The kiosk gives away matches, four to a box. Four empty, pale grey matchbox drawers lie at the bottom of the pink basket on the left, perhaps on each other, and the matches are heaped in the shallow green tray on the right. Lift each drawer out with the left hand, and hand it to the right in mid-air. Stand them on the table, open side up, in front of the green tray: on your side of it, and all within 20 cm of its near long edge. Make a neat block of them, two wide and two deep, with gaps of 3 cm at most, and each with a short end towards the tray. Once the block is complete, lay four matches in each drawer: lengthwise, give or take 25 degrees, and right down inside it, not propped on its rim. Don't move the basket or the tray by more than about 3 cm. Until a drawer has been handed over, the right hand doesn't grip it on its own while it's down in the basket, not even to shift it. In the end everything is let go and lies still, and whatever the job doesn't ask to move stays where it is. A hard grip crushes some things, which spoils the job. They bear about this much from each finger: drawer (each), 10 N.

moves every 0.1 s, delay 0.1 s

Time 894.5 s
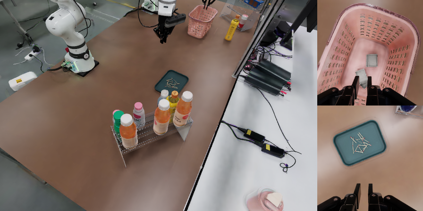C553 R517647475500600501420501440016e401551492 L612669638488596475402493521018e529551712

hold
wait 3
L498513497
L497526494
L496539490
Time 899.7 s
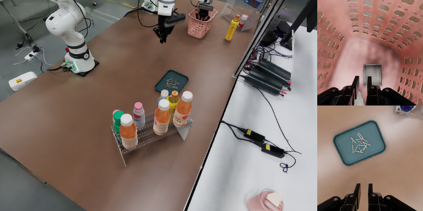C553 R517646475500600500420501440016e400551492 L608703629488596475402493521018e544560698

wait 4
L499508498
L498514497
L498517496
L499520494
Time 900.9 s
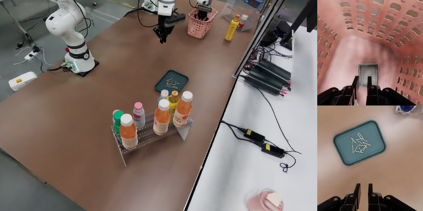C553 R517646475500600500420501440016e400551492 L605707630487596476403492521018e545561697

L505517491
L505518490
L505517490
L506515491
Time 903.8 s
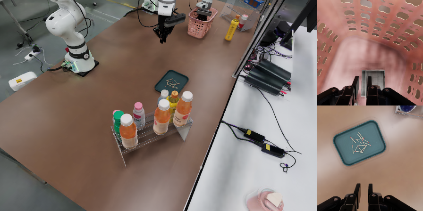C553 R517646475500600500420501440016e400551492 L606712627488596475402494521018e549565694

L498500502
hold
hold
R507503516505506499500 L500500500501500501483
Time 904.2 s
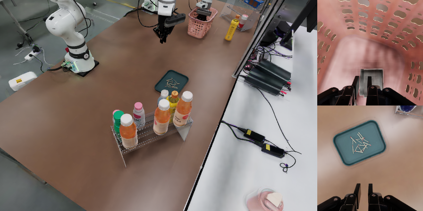C553 R517646475500600500420501440016e400551492 L606712627488596475402493521018e549565694

R513506532510512499500 L500500500501500501483
R521510550516519499500 L501500500500500500483
R528515562520525500500 L502500500
R533517569523528502500 L503496501
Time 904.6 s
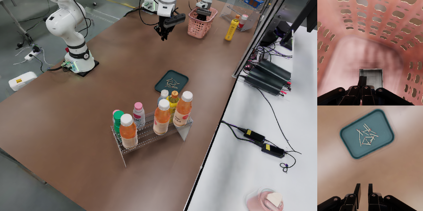C553 R519647485503599513414510450016e402552492 L605712627488596476402493521001e549564694

R535519571525529504500 L503491502
R536519571525529506500 L504478505
R536518570526528508500 L504467508
R535518571526527510500 L506455513
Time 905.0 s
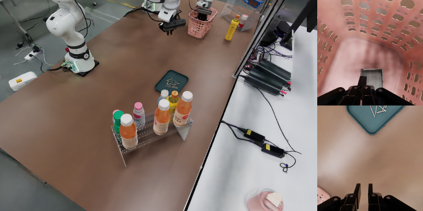C553 R529651507509592538404518479016e408554491 L606709627488596475402493521001e548563695

R535517571526527512500 L506446517
R533516565524524512500 L505443520
R530514560522521512500 L505442522503499499499
R525511547518516511500 L504443522503499499499
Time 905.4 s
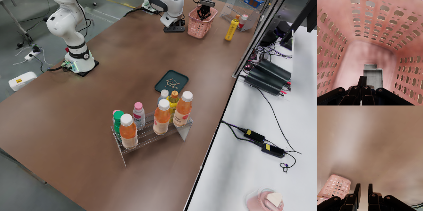C553 R538656528514579559401511508016e417558490 L609694630487595473403493522001e541557702

R520508536514512510500 L504444521503499499499
R514504522509508507500 L505449520503499499499
R510501512505506505500 L506453518503499499499
R507500507502504504500 L507463514503498499499
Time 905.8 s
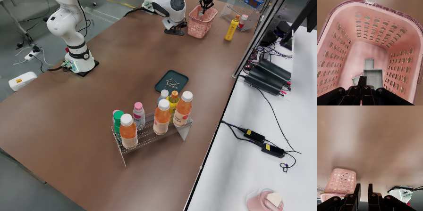C553 R543658537515571568402503519016e424561489 L610676635487595473403493523001e532552710

R504499506501503503500 L508471511503498499499
R503500506501503503500 L508484507503498500499
R502501506501502503500 L508493504503499500499
R502501504 L509499502504499500499
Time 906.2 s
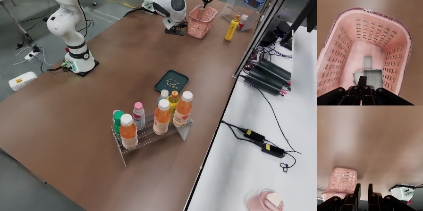C553 R543658538516571569402502521016e424562489 L609667638487595473403493522001e526550714

R503502502 L509501501504499499499
R502502500 L509501500503499499499
R501502499 L510501500503498499499
R500501498 L509501499
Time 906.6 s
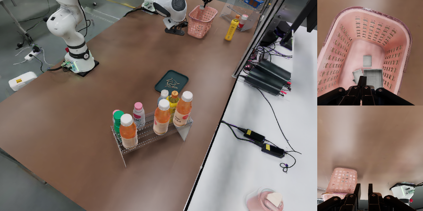C553 R544658539515570569402500522016e425562489 L610666639487596474403493522001e526550714

R500500498 L507502498
R499499498 L505503498
R499499498 L503504498
R498500499 L501503498
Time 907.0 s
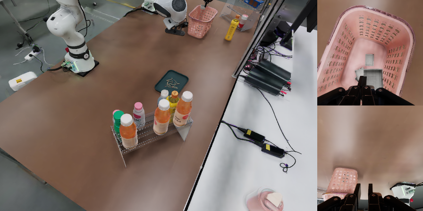C553 R545658539516570569402500522016e425562489 L612666639488596476402493521001e527550713

R498500499 L500502499
R498500499
R498501499
R498501499 L499498500
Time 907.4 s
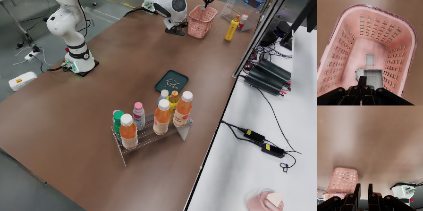C553 R545658539516570569402500522016e425562489 L612667639488596476402493521001e528551713

L499498500
hold
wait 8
L491499488
L484499475
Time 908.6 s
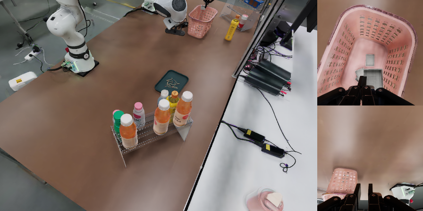C553 R544658539515571569402500522016e425562489 L612667638488596476402493521001e528551712

L473500458501501499499
L467500445
L465501437
L467502434
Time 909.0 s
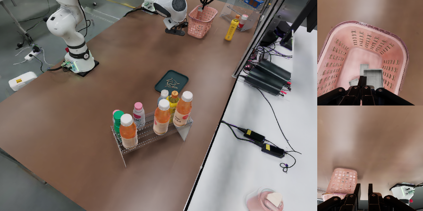C553 R544658539515571569402500522016e425562489 L603666627487596477403492521001e526551711

L469504434
L472506434500500497499
L473509432
L473510430
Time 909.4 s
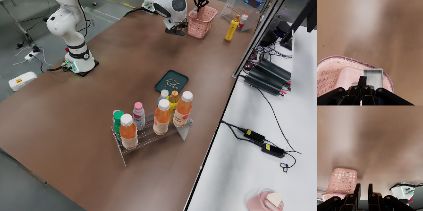C553 R544658539515571569402500522016e425562489 L589664609489597478403494521001e525551707

L473510428
L473510428500500499499
L473510427
L472510426
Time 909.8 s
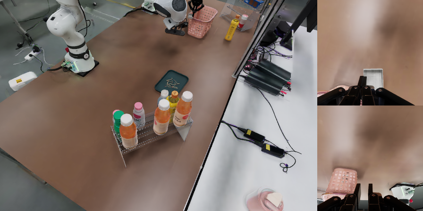C553 R544658539515571569402500522016e425562489 L578664590490597479402495522001e527553700

L471511425499500499499
L471511425
L471511425
L471510426
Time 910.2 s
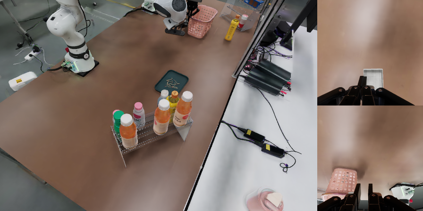C553 R544659539515571569402500522016e425562489 L566664571493598479402497521001e529558690

L474510434500501501499
L478510443
L485510455
L490510465
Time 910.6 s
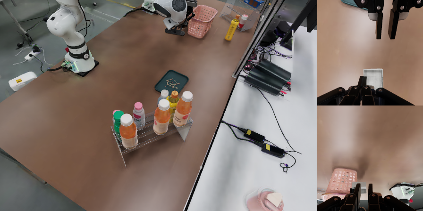C553 R544659539515571569402500522016e425562489 L557665554494598479402498522001e530564680

L496510477
L500509485
L501509491
L501508493
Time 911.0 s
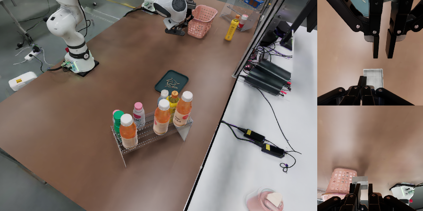C553 R544659539515571569402500522016e425562489 L555665548493598479403498522001e531567675

L501508494
L501508494
L501508494
L500507495
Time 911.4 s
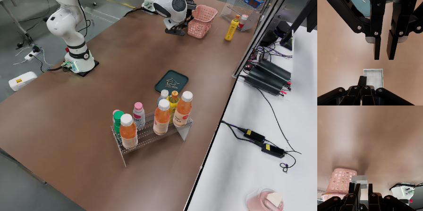C553 R544659539515571569402500522016e425562489 L555666548493598479403498522001e531568675

L500504497
hold
L500498500
L500497502
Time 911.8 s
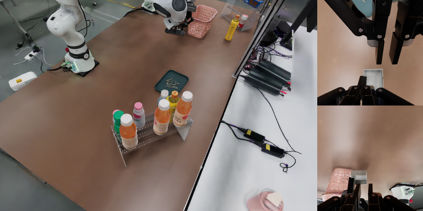C553 R544658539515571569402500522016e425562489 L555668546492598479403497522001e532570673

L500498502
L500499503
L500499503
L499499503
L499499503
L499499502
L500499502
L500499502
L500499502
L500499502
L500499502
L500500502
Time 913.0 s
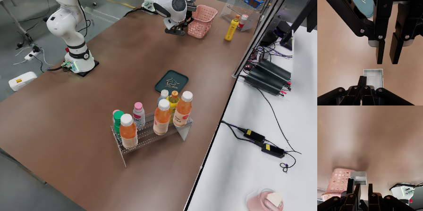C553 R544658539515571569402500522016e425562489 L555667546492597479403496522001e532570673

L500500502
L500501502
L500501502
R501506508501501499500 L500501502
R502510514
R503514519502501498500
